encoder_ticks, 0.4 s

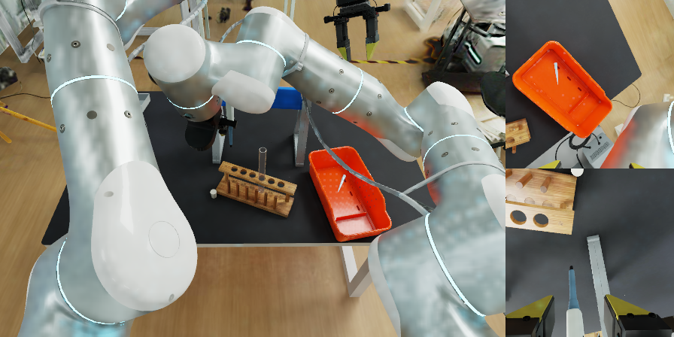R joints -50 28 -13 114 -130 -27 -4, 682 109 241, 47 -8 -88, 25 97 5, 36. L joints 140 29 -46 70 41 -12 -111, 700 -226 451, -42 -22 -88, -48 -77 42, 41. Camera 60 27 839, 63 -2 -77, -2 -100 1
1476,2362,1902,3344,569,1737,2003,36,3639,2381,1525,2840,2516,1913,785,41

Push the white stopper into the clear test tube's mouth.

1627,2331,1668,3240,587,1743,2229,37,3639,2381,1525,2840,2516,1913,785,43
